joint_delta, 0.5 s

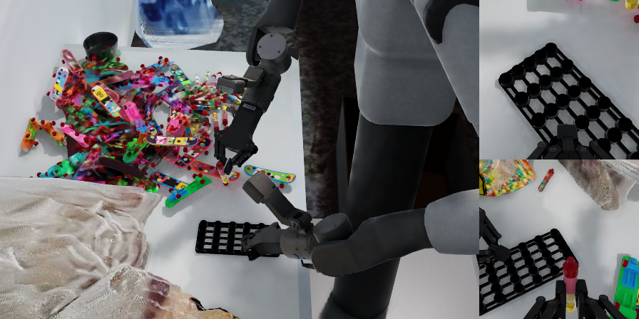R joints 50 44 -117 -93 51 -15 -10, 300 -14 102, 37 76 -53, 89 -45 -3, 9. L joints 33 20 17 -90 3 -1 -16, 251 100 23, 60 -51 -61, -65 -76 0, 0. Camera 213 945 1010, 4 -74 -68, -100 -6 0

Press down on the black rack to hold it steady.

R352318568841471207586491 L500499500501501499501500
